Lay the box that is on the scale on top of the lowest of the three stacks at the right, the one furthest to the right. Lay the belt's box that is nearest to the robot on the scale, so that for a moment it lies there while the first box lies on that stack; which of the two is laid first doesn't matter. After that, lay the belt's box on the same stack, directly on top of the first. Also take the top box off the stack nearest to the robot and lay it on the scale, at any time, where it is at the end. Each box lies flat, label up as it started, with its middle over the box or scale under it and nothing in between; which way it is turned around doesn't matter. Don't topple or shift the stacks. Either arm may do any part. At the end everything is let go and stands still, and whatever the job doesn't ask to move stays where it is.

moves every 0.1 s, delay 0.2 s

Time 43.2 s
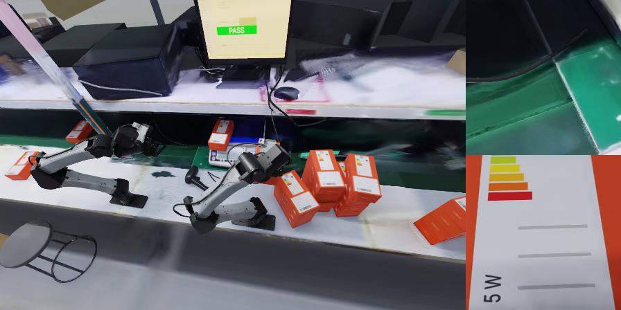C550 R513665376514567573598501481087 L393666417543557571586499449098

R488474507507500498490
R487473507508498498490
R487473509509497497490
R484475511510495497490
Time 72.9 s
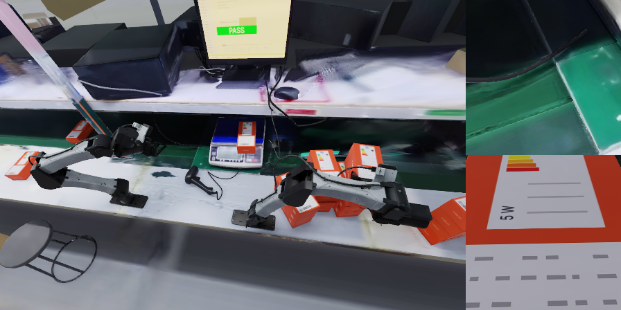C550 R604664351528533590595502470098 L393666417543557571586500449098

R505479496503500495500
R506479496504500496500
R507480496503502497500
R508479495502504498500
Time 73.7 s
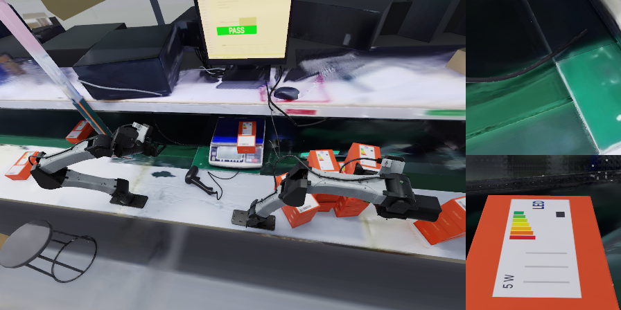C550 R606650351533528590594498467098 L393666417543557571586500449098

R502495496
R503498496
R502499496
R502499496
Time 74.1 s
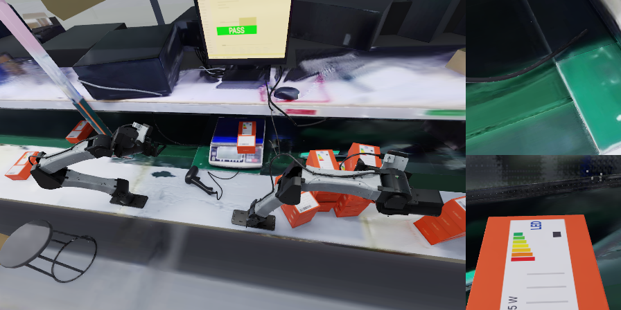C550 R605647351534527590593501464098 L393666417543557571586500449098

R502499497
R502499498
R501499498
R501499498
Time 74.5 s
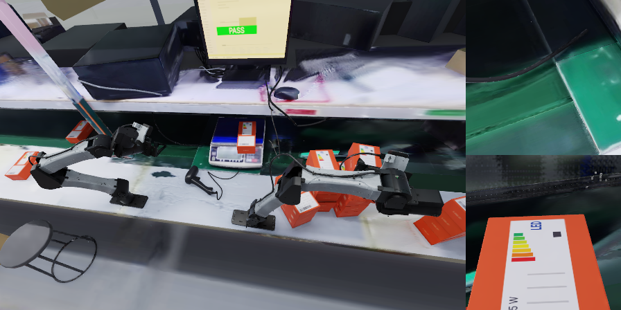C550 R605647351534527590593501464098 L393666417543557571586500449098

R501499498
hold
R500501498
R500502498
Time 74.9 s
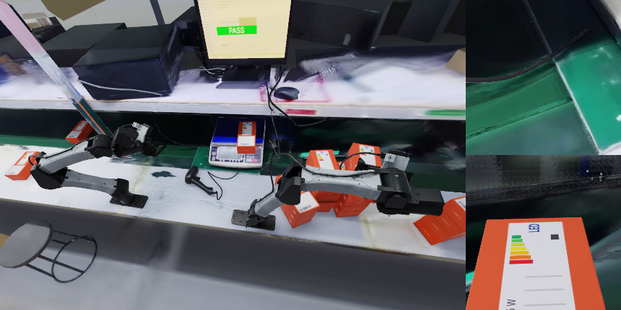C550 R605646351535527590593500464098 L393666417543557571586500449098

R500502499
hold
hold
hold
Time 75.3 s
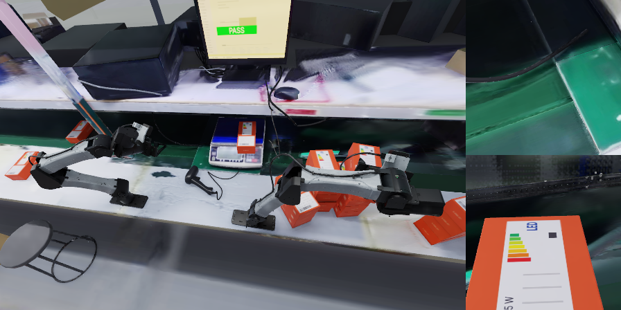C550 R605646351535528589593500463098 L393666417543557571586500449098

hold
hold
hold
hold
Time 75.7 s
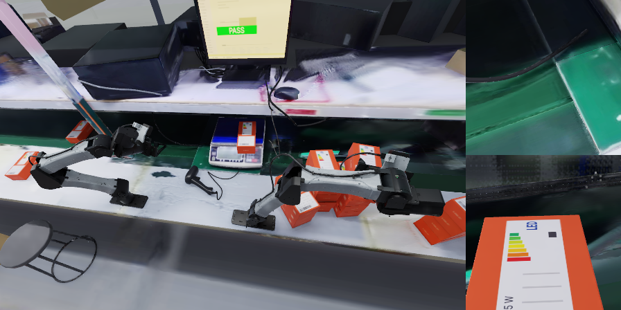C550 R605646351535528589593500463098 L393666417543557571586500449098

hold
hold
hold
hold
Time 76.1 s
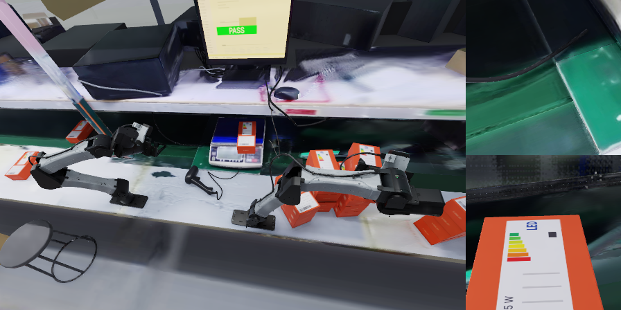C550 R605646351535528589593500463098 L393666417543557571586500449098

hold
hold
hold
hold
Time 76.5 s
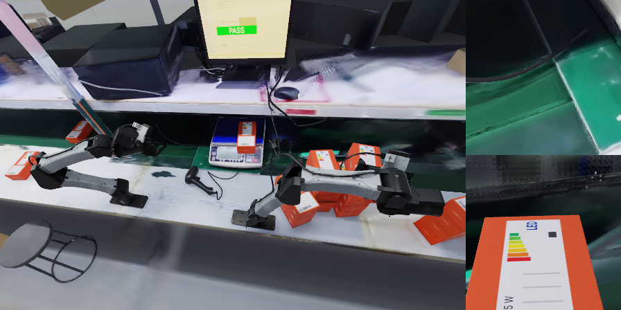C550 R605646351535528589593500463098 L393666417543557571586500449098

done
